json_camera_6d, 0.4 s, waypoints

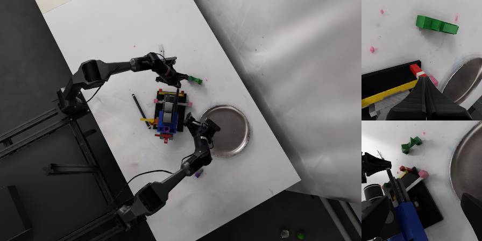R 74 7 1298, -7 -58 81, 69 56 46, 99. L -10 -171 1396, 46 34 82, 87 0 -49, 0. Camera 1442, 0 -16 -99
{"right": {"position": [0.074, 0.007, 1.298], "rotation": [0.722, -0.590, -0.362, 0.688, 0.557, 0.465], "gripper": 0.099}, "left": {"position": [-0.010, -0.171, 1.396], "rotation": [0.170, -0.940, 0.296, 0.871, 0.002, -0.492], "gripper": 0.000}}

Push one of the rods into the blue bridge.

{"right": {"position": [0.074, 0.007, 1.298], "rotation": [0.722, -0.591, -0.361, 0.688, 0.556, 0.466], "gripper": 0.099}, "left": {"position": [-0.012, -0.145, 1.394], "rotation": [0.186, -0.933, 0.308, 0.873, 0.013, -0.488], "gripper": 0.000}}
